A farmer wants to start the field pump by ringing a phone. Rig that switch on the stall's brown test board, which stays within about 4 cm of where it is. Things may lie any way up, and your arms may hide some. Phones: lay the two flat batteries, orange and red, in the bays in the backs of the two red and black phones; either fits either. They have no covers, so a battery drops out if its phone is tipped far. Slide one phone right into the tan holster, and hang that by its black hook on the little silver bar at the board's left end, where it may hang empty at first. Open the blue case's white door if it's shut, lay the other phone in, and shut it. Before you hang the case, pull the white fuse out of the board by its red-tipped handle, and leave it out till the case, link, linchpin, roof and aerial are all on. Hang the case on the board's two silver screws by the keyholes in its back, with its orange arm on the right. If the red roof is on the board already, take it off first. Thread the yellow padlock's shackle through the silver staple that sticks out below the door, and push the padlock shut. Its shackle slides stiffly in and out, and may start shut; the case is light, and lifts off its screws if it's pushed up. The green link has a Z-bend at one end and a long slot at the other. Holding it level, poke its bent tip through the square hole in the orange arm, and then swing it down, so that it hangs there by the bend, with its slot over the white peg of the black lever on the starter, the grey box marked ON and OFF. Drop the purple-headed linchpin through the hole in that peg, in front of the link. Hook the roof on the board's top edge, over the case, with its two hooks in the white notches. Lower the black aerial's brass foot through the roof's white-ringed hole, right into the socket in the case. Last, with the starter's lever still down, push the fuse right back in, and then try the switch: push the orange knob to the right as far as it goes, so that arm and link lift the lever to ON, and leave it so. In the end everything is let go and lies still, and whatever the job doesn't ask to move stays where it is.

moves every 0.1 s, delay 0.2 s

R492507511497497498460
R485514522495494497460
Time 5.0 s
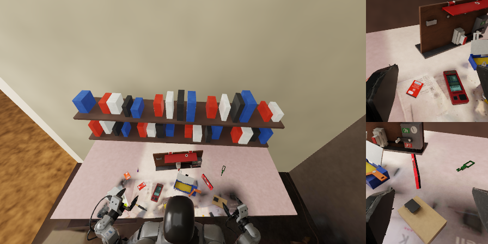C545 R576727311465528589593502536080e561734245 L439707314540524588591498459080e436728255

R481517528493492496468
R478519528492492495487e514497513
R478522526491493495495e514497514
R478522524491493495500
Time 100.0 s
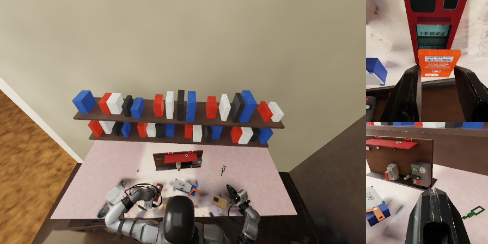C545 R573713328449506586586501551000e576725250 L466748331512588545404500527033e426704283

L501505500
L500505500500500499490
L500506500
L501505500
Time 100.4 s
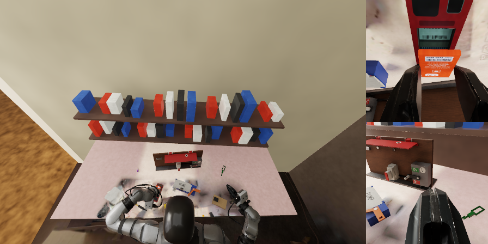C545 R573713328449506586586501551000e576725250 L466749331513588546404500527033e426705283

L501504501
L500503500
L499502500
hold
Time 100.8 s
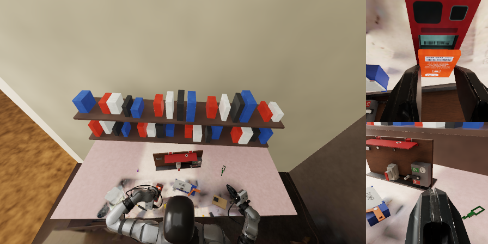C545 R573713328449506586586501551000e576725250 L467751331513588546404500528033e426706283

hold
hold
L500502502501499500490
L500503503
L500504503
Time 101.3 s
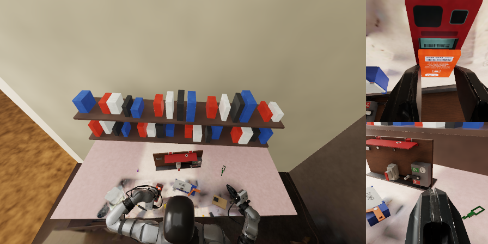C545 R573713328449506586586501551000e576725250 L467751330513588545404501528033e426707283

L499505501
L499505502
L499506501
L499506501
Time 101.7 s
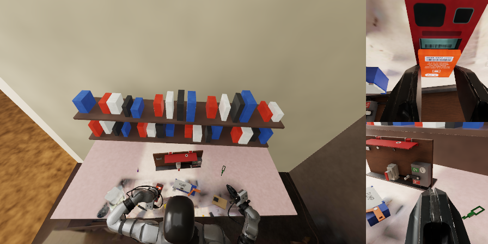C545 R573713328449506586586501551000e576725250 L467752331514587547404500527033e427708283

L499506501
L499504500
L499503499
L498502499
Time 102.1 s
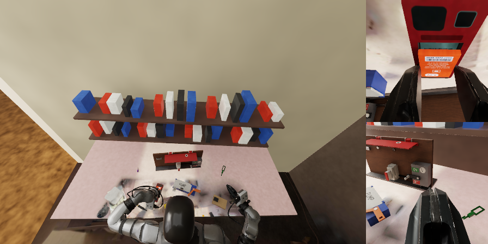C545 R573713328449506586586501551000e576725250 L467754332513587547404500527033e427709283

L499501500
L499500501
hold
hold
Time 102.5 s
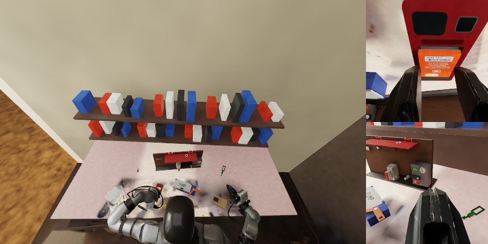C545 R573713328449506586586501551000e576725250 L467755331513588546404500527033e427710283

L498500501
hold
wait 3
L499500500501500500514
L499500500501500501509
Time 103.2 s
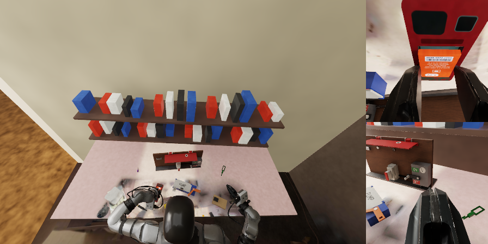C545 R573713328449506586586501551000e576725250 L467755331514588546404501527033e427709283

hold
hold
L502500499
L502500499
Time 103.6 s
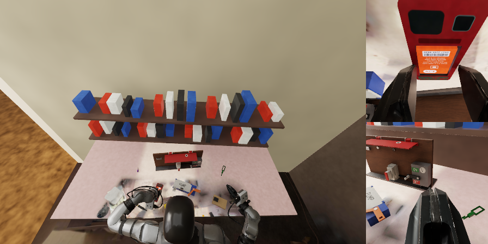C545 R573713328449506586586501551000e576725250 L467754332513587547404500527042e427709283

hold
hold
hold
hold
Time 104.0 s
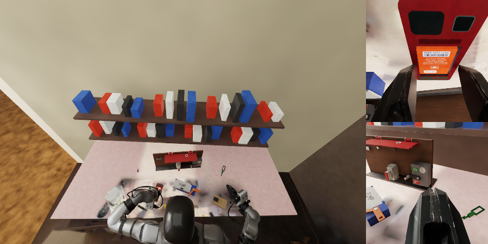C545 R573713328449506586586501551000e576725250 L467755332513587547404499527042e427709283

R499506499498498499540 L500498497499500499525
R498512498496496497540 L499496493499500499525
R498517498495494496540 L498493491499500500513
R498518498495493496540 L500492492499500499500
R498518498496494496527 L500492493
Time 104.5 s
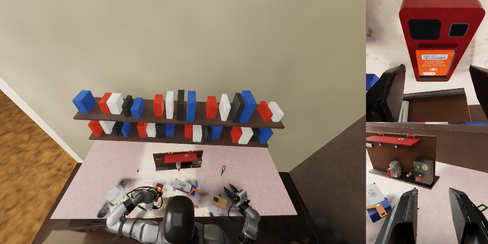C545 R572715327446509584584501554038e576725250 L466754330512588546404499527066e426708282

R498515498496494496511 L498495490498499500500
R498513498497495496500 L498497487
R498513498497495496500 L498499485498500500500
R498512498497495496500 L498498486498500499500
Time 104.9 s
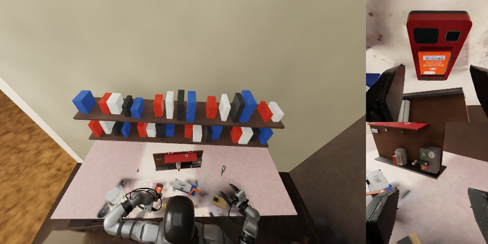C545 R572721326441516579580501560071e577724250 L465753326512589544404499527066e425704279

R498512499497495496500 L499497489
R498512499497495497500 L499497488499500499500
R498511499497495497500 L499496491
R497512498497494496500 L499496497
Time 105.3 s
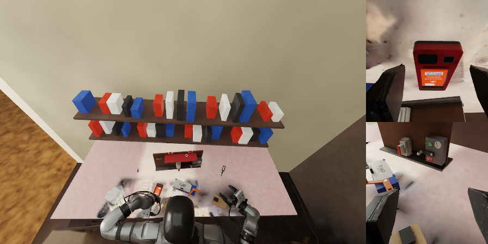C545 R571725326437522574576501565071e578723251 L463754320511591540404500526066e424701275

R496514497496493495500 L500497500
R496516497496493495500
R496517497495493495500
R497513497496494496500
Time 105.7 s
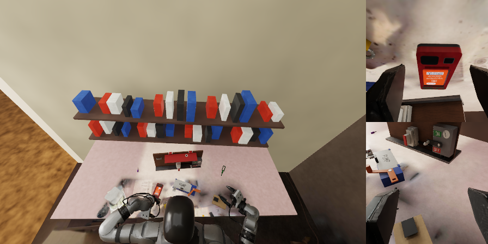C545 R569730325432528568571501570071e578723252 L463753318512591541404501527066e424701273

R498513497497493495500e506491502
R498513496497493494500e507490502 Le500507500
R497513496497493495500 Le500507500
R496511497497494497500
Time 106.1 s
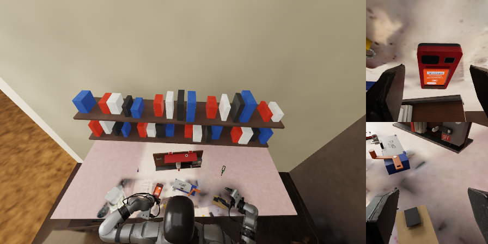C545 R568735324429536561565501576071e580721254 L464752318512591541404501527066e424701273

R498511497497494496500 L498502499
R499510496497494495500
R499509496498494495500e506490503
R500507496498494495500e507488502
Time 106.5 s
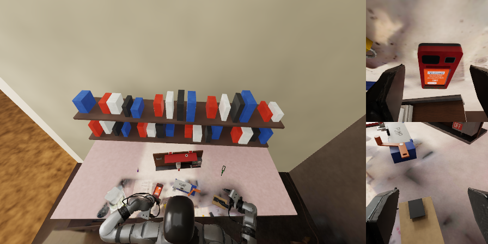C545 R567739322426541554559502580071e581720255 L464752318513591540404501527066e424702273

R499505497499495497500
R499504498499496498500
R499504498499496498500
R500504499499497497500
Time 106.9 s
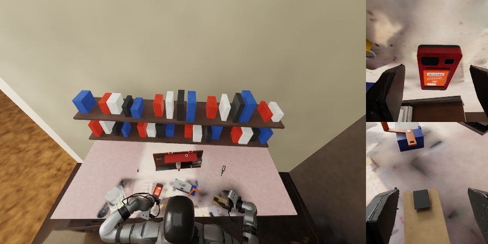C545 R567742320425547546553501585071e583717255 L464753318512591540404501527066e424703273

R501503499499498497500e505490502 Le500506501
R501503499499497497500e506488502 Le500507501
R501501498499497498500
R500502498500497499500
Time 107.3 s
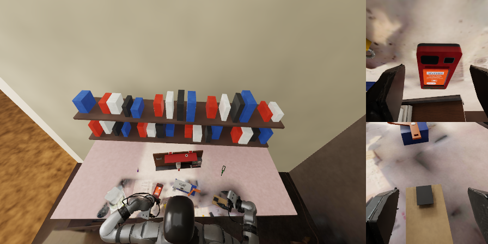C545 R567744319425551542549502587071e584715256 L464752318512590541404501527066e424703273

R501501498500496498500
R501502498499496497500
R502502497499496496500
R502503497499496496500e504489503
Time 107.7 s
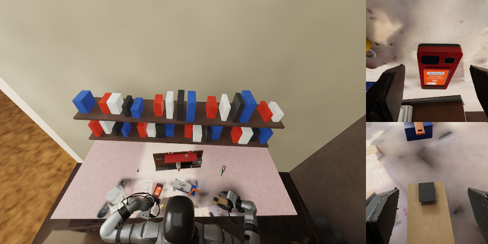C545 R567745318424553538545502589071e585713257 L464752318512591540404501527066e424704273

R502502497499496497500e505488504
R501501498499497498500
hold
Le501505501
